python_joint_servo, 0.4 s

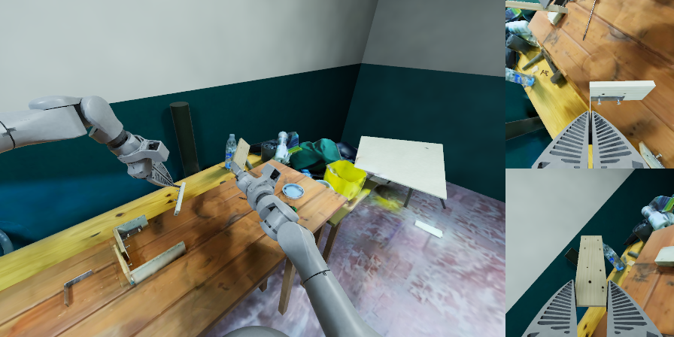R joints -67 8 -20 -95 43 -14 -12, 564 72 152, 92 36 -15, 14 -66 -74, 56. L joints -6 75 81 -97 -9 14 -59, 488 325 140, 37 -24 -90, -92 3 -38, 2. Base. Camera -105 27 597, 83 -1 -55, -1 -100 1
right.servo_j([-1.176, 0.135, -0.344, -1.654, 0.752, -0.240, -0.218])
right.gripper.move(0.056)
left.servo_j([-0.100, 1.306, 1.415, -1.697, -0.164, 0.244, -1.031])
left.gripper.move(0.002)
base.move(0.000, 0.000, 0.000)

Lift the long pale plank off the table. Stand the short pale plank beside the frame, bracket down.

right.gripper.move(0.015)
left.servo_j([-0.060, 1.362, 1.389, -1.640, -0.394, 0.289, -1.012])
left.gripper.move(0.000)
